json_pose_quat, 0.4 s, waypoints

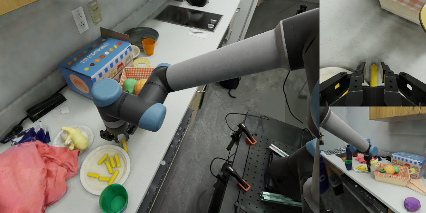R 623 189 29, 7 -6 -100, -67 -74 -1, 28. Camera 335 411 631, 30 -56 -77, -88 -48 0
{"arm": {"position": [0.623, 0.189, 0.029], "rotation": [0.013, 0.933, -0.357, 0.044], "gripper": 0.028}}

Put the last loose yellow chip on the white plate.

{"arm": {"position": [0.622, 0.188, 0.024], "rotation": [0.015, 0.933, -0.357, 0.041], "gripper": 0.027}}
